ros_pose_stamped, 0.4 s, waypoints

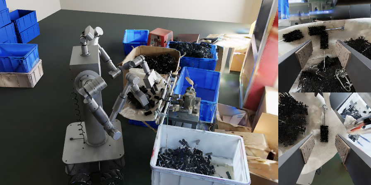R 348 -175 93, 38 3 -92, 32 -94 10, 43. L 460 30 84, 35 -17 -92, -45 -89 0, 48. Camera 109 -1553 1178, 11 82 -56, 99 -14 0
right_pose: {position: {x: 0.3483, y: -0.1751, z: 0.0930}, orientation: {x: 0.966, y: 0.169, z: 0.195, w: 0.016}}
right_gripper: {position: 0.0433}
left_pose: {position: {x: 0.4605, y: 0.0296, z: 0.0838}, orientation: {x: 0.953, y: -0.229, z: 0.193, w: 0.044}}
left_gripper: {position: 0.0477}

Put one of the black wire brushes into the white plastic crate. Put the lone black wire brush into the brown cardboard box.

right_pose: {position: {x: 0.3654, y: -0.1721, z: 0.0474}, orientation: {x: 0.966, y: 0.174, z: 0.193, w: 0.003}}
left_pose: {position: {x: 0.4717, y: 0.0242, z: 0.0352}, orientation: {x: 0.956, y: -0.222, z: 0.188, w: 0.045}}
left_gripper: {position: 0.0464}
